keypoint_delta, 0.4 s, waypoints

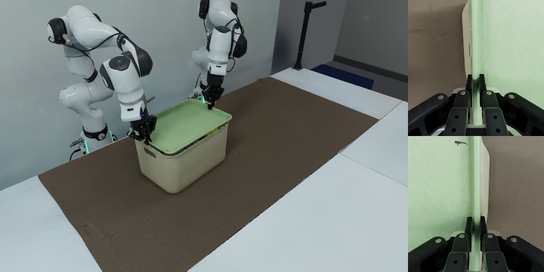R -221 705 987, 14 98 14, -67 20 -71, 12. L 30 706 1259, -14 98 -15, -68 -20 -71, 11. Camera 935, 0 57 82, 100 0 0

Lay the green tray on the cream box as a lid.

R494509501499501494509499505 L500503500504501503495498494
